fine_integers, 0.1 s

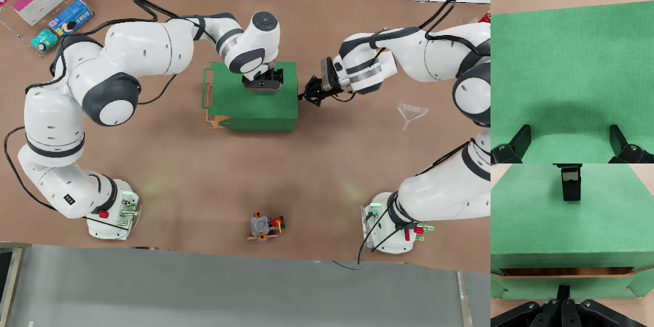R 429 -180 68, -3 73 -68, 100 4 0, 0. L 436 -25 126, 3 -4 -100, 0 100 -4, 91. Camera -145 23 1114, 26 0 -96, 5 -100 1
42851,-18039,6840,-16970,-17686,-7346,0,43553,-2488,12551,-67,31152,-688,9080

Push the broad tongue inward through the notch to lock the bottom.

42822,-16628,6338,-16763,-17423,-7544,0,43215,-829,10083,-308,31400,-183,9080
